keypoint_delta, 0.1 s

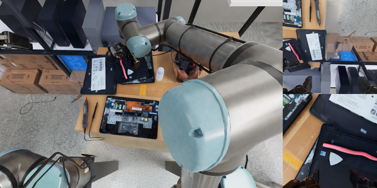R -56 664 471, 0 100 -1, -53 1 85, 62. L -373 339 299, -2 88 48, -100 -2 -1, 88. Camera 759, 0 92 40, 100 0 0

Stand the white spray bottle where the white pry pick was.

R638468478495500502504500497
